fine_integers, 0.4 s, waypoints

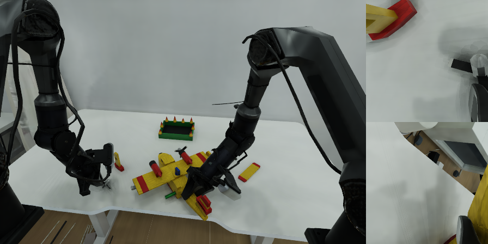R 180 -39 43, -40 58 -71, -41 58 71, 30. L 210 252 32, 26 -11 -96, -91 -35 -21, 7. Camera -175 -57 511, 85 9 -52, 11 -99 0
17996,-3923,4259,8213,-25842,-10728,2995,20980,25190,3234,-24952,17569,-4385,710

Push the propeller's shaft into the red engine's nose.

17999,-3930,4249,8215,-25841,-10728,0,21190,25351,4827,-25014,17421,-4287,0
